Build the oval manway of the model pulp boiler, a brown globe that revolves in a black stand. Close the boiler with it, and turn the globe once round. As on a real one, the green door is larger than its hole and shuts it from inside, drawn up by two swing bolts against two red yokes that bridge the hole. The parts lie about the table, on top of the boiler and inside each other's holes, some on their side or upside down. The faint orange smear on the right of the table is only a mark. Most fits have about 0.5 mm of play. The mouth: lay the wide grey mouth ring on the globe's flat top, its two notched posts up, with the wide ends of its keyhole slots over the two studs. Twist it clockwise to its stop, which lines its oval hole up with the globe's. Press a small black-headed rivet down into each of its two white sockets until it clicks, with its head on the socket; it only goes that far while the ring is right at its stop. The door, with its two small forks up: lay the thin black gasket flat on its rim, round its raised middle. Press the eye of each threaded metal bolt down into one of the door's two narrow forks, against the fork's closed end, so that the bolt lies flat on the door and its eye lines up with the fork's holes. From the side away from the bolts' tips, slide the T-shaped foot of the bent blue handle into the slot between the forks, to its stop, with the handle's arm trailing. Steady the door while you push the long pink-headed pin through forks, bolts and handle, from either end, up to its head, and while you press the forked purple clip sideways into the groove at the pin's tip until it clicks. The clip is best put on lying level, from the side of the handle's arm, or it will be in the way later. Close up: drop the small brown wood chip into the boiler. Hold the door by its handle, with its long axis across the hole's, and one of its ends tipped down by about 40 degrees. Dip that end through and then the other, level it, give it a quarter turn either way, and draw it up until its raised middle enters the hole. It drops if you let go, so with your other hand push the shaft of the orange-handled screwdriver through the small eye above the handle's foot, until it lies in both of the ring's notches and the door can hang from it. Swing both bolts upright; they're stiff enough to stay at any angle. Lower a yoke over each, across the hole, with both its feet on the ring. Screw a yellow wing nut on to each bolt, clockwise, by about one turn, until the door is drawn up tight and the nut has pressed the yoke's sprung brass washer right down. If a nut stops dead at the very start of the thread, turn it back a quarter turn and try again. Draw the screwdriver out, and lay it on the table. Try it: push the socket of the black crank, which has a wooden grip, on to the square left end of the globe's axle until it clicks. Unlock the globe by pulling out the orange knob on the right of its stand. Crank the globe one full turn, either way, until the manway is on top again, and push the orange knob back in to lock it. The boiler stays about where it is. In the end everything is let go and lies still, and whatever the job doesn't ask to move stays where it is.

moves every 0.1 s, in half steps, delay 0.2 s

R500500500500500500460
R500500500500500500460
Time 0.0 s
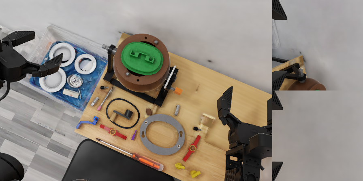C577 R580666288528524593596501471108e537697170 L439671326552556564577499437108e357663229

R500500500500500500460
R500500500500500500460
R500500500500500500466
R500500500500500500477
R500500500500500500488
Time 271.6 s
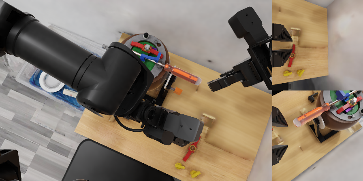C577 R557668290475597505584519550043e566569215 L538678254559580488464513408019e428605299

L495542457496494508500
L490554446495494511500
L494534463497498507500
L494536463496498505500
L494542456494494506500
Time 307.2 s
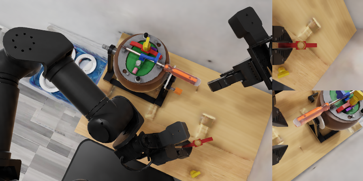C577 R557668290475597505584519550043e566569215 L542704247564577500522481404012e433633301

L478428553507534488490
L471422558511534488490
L458416552517532486490
L449412553522528485490
L438410544522528485490
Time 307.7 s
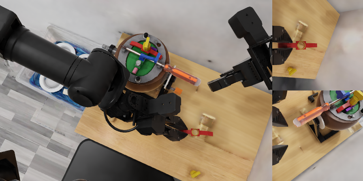C577 R557668290475597505584519550043e566569215 L535686259568570480486486402012e413617301

L437408542524524486490
L434418549520522491490
L433426557517522493490
L445452566510512501490
L458472562503506505490
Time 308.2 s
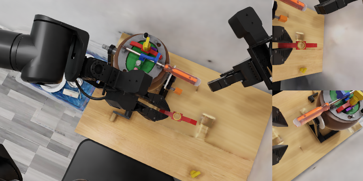C577 R557668290475597505584519550043e566569215 L518666271570567476462506408012e391610294

L461482560500506507490
L476488543
L479494543498500508490
L468500553496502512490
L465498567496500515490
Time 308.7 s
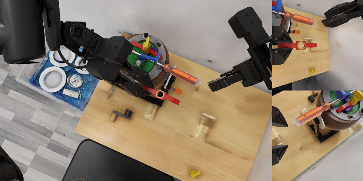C577 R557668290475597505584519550043e566569215 L509660284566570473457506410012e384610289

L479498543497500509490
L480498542498500508490
L472500548496502512490
L474498554496502512490
L479498543497502509490
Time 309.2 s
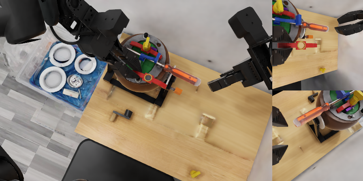C577 R557668290475597505584519550043e566569215 L500660298556577469455497411012e385608290

L488498525
L495508518498500504490
L498514516499502506490
L498516516499502506490
L501512512
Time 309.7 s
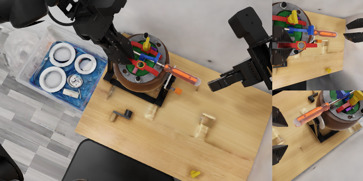C577 R557668290475597505584519550043e566569215 L496661306551579467455492411012e388607291

L499510510498500504490
L498510508
L498510508499502503490
L500510507499502503490
L502508506499502503490
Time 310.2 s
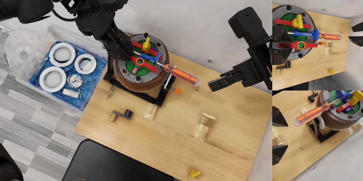C577 R557668290475597505584519550043e566569215 L495664309549581466455489411012e391607293

L501504502
hold
hold
hold
L497506499511500495490
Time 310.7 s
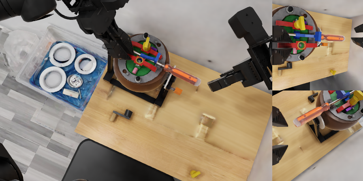C577 R557668290475597505584519550043e566569215 L495665311547581465455488412012e392607293

L494510499524500489490
L493510497516500492490
L498510494
L499512498
L500510500
L500514500
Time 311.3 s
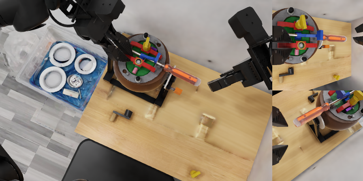C577 R557668290475597505584519550043e566569215 L494668311551582474455500411012e387609291

L500514500
L499514498
L500514500
L498514501
L498514501
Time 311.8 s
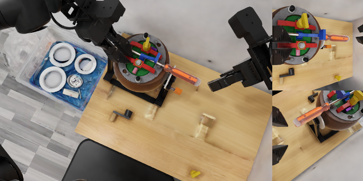C577 R557668290475597505584519550043e566569215 L494671311551582474455500411012e387610291

L500510500
L500504500
L497504499
L497504499
L497504499
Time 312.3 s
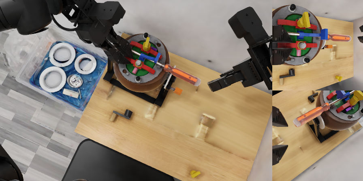C577 R557668290475597505584519550043e566569215 L495673311551582474454500411012e387610292

L498504501
L498504501
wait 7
L499502498498500501514
L499502498498500501508
L500502500500500500506
hold
L500472500
L500444500
L514440474504510507500
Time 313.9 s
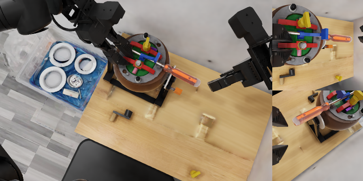C577 R557668290475597505584519550043e566569215 L494673311551582473455499411019e388610292

L524454450507518514500
L526464439506520516500
L525464440507520514500
L525464437508522516500
L524464438508520516500
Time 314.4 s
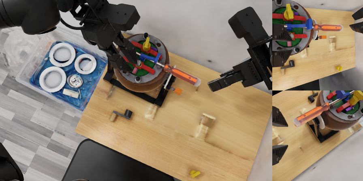C577 R557668290475597505584519550043e566569215 L497663302539587471446496416019e395601292

L526472439506520513500
L529480435505522511500
L531482431505522511500
L520486458504514507500
L522504461502510499500
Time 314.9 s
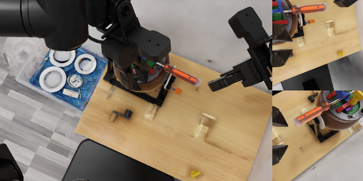C577 R557668290475597505584519550043e566569215 L503658286521593470432492427019e408591292

L530520451498512494500
L534528436496518493500
L523516458497512495500
L521524464496508491500
L529538461494508484500
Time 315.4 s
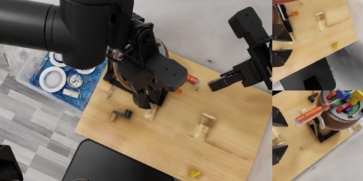C577 R557668290475597505584519550043e566569215 L510662275519593468425493435019e415591293

L528550452492510484500
L519530468493508490500
L519530468493508490500
L530540463494508484500
L528550452492510484500
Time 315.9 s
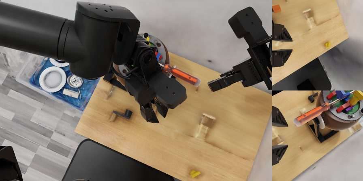C577 R557668290475597505584519550043e566569215 L516671267527588462420499440019e417598297

L517532464493508490500
L518532466493506490500e514520507
L531538460494508484500
L529552454493510486500
L518532466494506492500
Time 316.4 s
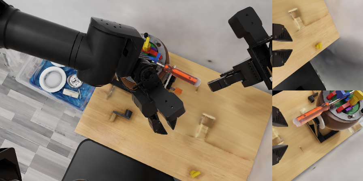C577 R557668290475597505584519550043e566569215 L523681259536582456417507445019e420606299

L523526466494504494500
L536528457493506493500
L536536447490506492500
L525524466494504494500
L526518463494502499500
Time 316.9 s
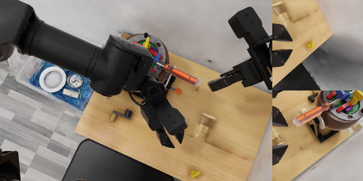C577 R557668290475597505584519550043e566569215 L530691248539577449415510449019e427614301

L538516453493502500500
L542520440491502501500
L530512463
L530508463494502502500
L541510453492500503500
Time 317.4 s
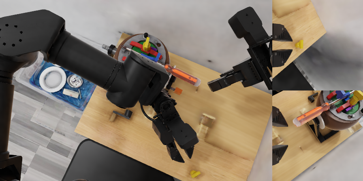C577 R557668290475597505584519550043e566569215 L538698237539573444414507450019e438621300

L544512447492500503500
L530508463495500503500
L522514475
L518520483497500499500
L512522485
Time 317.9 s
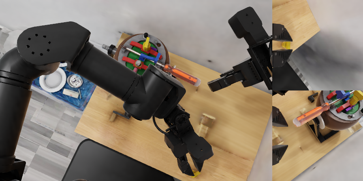C577 R557668290475597505584519550043e566569215 L545702227536572441414502450019e449626297

L509518489498500501500
L509512489
L509508492e505526497
L508506494497500499500e501530497
L509502492
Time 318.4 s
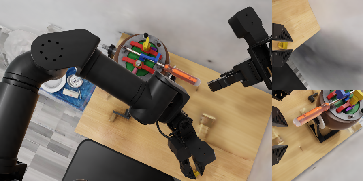C577 R557668290475597505584519550043e566569215 L548707224536571440413501450019e453630296

L509504496
L509504492
L506502494
L503498498
L504494499e497512499
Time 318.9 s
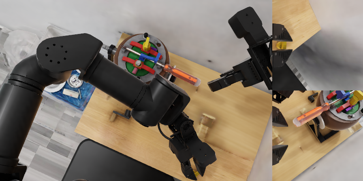C577 R557668290475597505584519550043e566569215 L549710223535571439413500450019e453635295

L504494499e497512499
L503492498
L502494499
L502494499
L502496499
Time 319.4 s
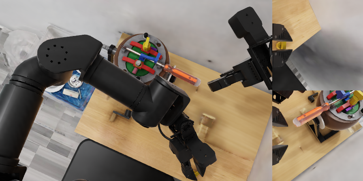C577 R557668290475597505584519550043e566569215 L549710223536571439414500450019e453637295

L502496499
hold
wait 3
L500500500499500503525
L500500500499500503525
L501500502500500500519
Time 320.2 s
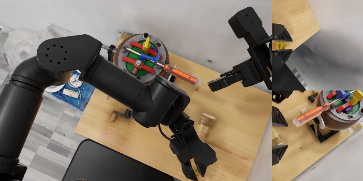C577 R557668290475597505584519550043e566569215 L549709223535571439413500450021e453637295

L501500502502500499508
Le493516500
Le493520500
L501512497
L501520497
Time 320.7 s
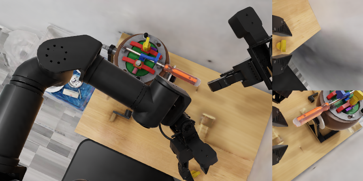C577 R557668290475597505584519550043e566569215 L549709223535572440413500450043e453637295

L501524497
L501514497
L502512499
L502512499
L501516497e497524495
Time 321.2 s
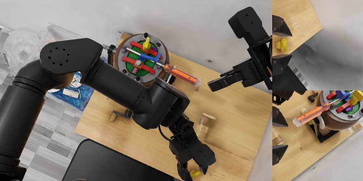C577 R557668290475597505584519550043e566569215 L549713222535571439413500450043e453641294

L501516497e497526495
L501514497
L501510502
L501506502
hold
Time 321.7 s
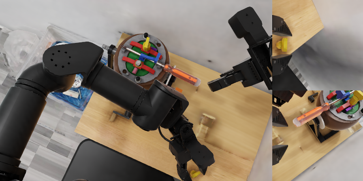C577 R557668290475597505584519550043e566569215 L549716222535571439413500450043e453644293

hold
hold
L500502500500500500460
L500502500500500500460
L500500500500500500466
L500500500500500500469
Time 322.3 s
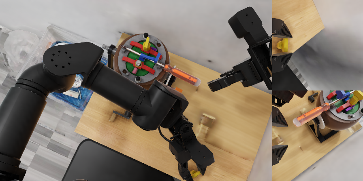C577 R557668290475597505584519550043e566569215 L549716222535571439413500450033e453644293

L500500500500500500469
L500500500500500500469
L500476500
L500450500
L487428535
L470426571499498498490
L465426591
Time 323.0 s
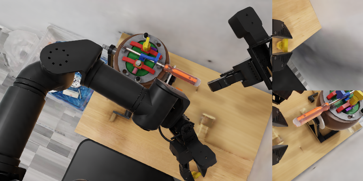C577 R557668290475597505584519550043e566569215 L549710222534571439413499450031e451641295

L463424585499496498490
L464422582501494497490
L464424582
L460422580499494498490
L460422580496492498490
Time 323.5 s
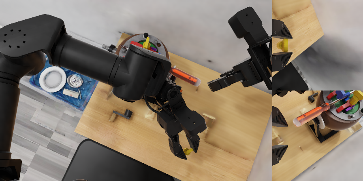C577 R557668290475597505584519550043e566569215 L539692243537570439415499448031e435630301

L457420580498490497490
L458420577498488497490e430454496
L453422577496488498490e431456494
L452426578499488498490
L459442571499486498490
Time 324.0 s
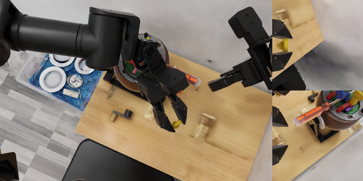C577 R557668290475597505584519550043e566569215 L529674261542568439419498442031e419621302

L466454561499488498490
L468462556500490500490
L480472538502492499490
L477476542503490501490
L470478552503488501490
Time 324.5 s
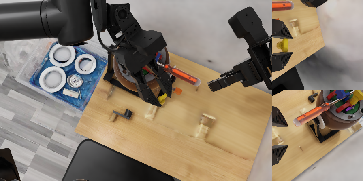C577 R557668290475597505584519550043e566569215 L518660279548567443425497434031e405616299

L466474564503486501490
L477484542503490501490
L477486544503490501490
L471486551504488502490
L471484553504486502490
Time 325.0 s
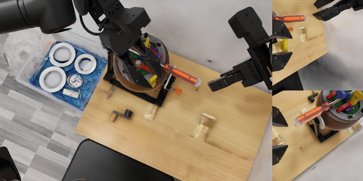C577 R557668290475597505584519550043e566569215 L511656290552568449431498427031e398614297

L478484539503490501490
L486490526502494499490
L490500524503494501490
L491506523503494501490
L493508522
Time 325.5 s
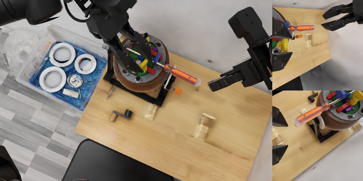C577 R557668290475597505584519550043e566569215 L506653299555570454437499422031e394613295

L495506518500496500490
L495506513500496500490e495492496
L495506513500496500490e495492496
L495504513501494502490
L495504513
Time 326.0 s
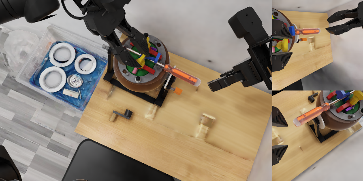C577 R557668290475597505584519550043e566569215 L504655304557570457440500420031e393613295

L497502509
L497500507
hold
hold
hold
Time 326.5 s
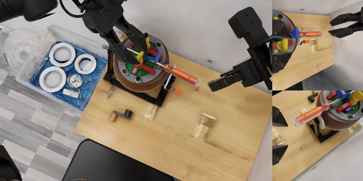C577 R557668290475597505584519550043e566569215 L503656306557571459442499419031e392613295

L498506501
L497512502
L498518501
L500516500
L500514500
L500512500
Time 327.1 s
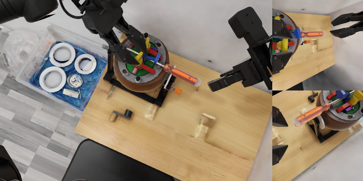C577 R557668290475597505584519550043e566569215 L503658306557571459442500419031e392614295

L500514500
L500512500
L500508500
hold
hold
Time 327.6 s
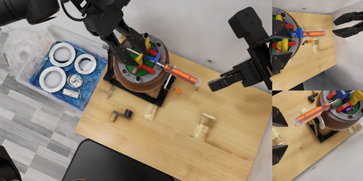C577 R557668290475597505584519550043e566569215 L503661306557571459442499419031e392615295

hold
L500502500501498502514
L500502500501498502510
L499502498500500500508
hold
L500498500501486509500
L500500500502472518500
